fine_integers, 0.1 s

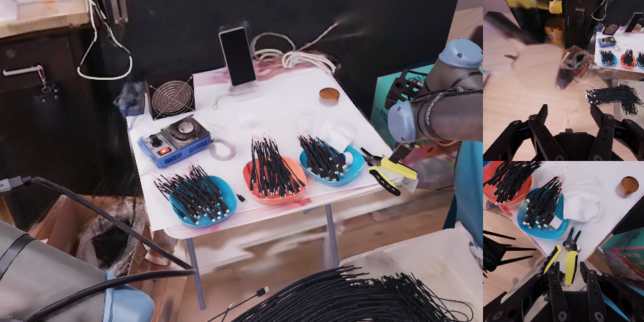R 660 -506 63, 25 13 -96, 59 -81 5, 46. L 369 365 418, 46 -1 -89, 1 -100 2, 87. Camera -90 302 998, 65 -34 -68, -47 -88 0
65957,-50618,6268,-29153,-9576,-4351,4632,36860,36547,41754,30390,254,7417,8713

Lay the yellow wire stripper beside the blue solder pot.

64822,-51802,6425,-29182,-7310,-5390,4691,36861,36548,41757,30390,253,7418,8716
